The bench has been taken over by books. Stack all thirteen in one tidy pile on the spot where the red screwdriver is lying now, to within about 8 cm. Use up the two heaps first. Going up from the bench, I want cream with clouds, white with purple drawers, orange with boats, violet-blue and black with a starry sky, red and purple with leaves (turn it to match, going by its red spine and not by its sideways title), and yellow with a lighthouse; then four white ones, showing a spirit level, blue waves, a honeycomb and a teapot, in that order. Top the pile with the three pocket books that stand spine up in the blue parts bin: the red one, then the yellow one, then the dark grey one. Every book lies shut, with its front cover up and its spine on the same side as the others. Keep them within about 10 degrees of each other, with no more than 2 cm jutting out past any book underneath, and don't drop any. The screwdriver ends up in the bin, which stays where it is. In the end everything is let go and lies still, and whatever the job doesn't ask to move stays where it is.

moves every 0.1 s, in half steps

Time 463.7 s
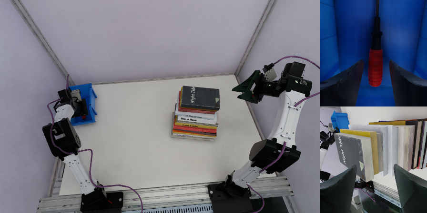C557 R582662372442554561560579488057 L375742392488583554598501519038

L506370472
L504344472508502503500
L503336464508502503500
L503348454506502502500
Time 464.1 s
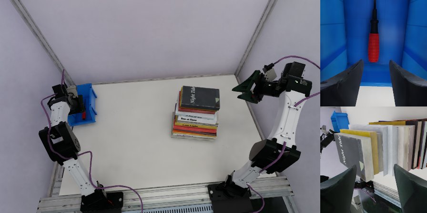C557 R582662372442554561560579488057 L377726389488582555598501519038

L510366441
L513380429
L508410442
L503434462
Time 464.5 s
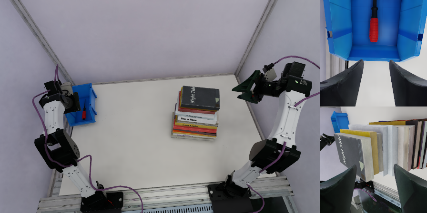C557 R582662372442554561560579488057 L378712381487582555598502520038

L502460478
L501472488
L501472492
L498472494
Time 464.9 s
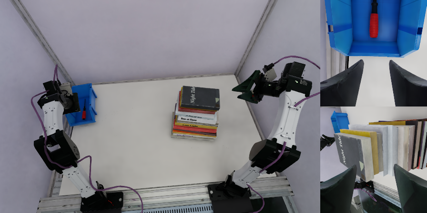C557 R582662372442554561560579488057 L379712380488583554598502519038

L498470496
L498472500506502500500
L500476500
L502484500
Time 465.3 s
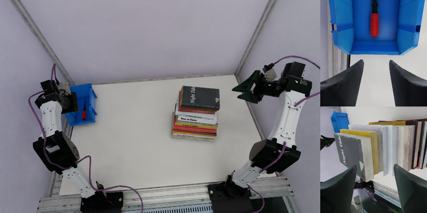C557 R582662372442554561560579488057 L378709379489582556598501518038

L502492502
hold
L500504502
L500506502
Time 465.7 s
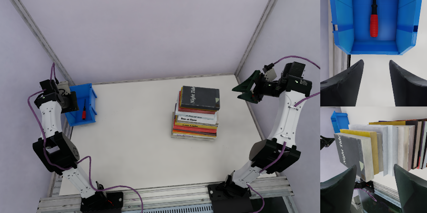C557 R582662372442554561560579488057 L378708379489582556598501518038

L500506500
L500506502
L500504500
L500504500
